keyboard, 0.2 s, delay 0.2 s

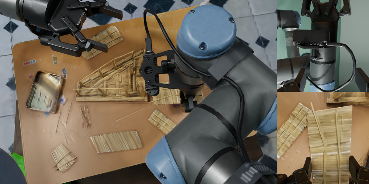R 110 635 190, 5 100 1, -6 -1 100, 55. L -48 451 252, 94 1 -34, 34 1 94, 69. Camera 722, 0 96 28, 100 0 0

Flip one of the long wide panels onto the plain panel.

R> a10 r20 w5 i2 e2 j12 x10 L> a1
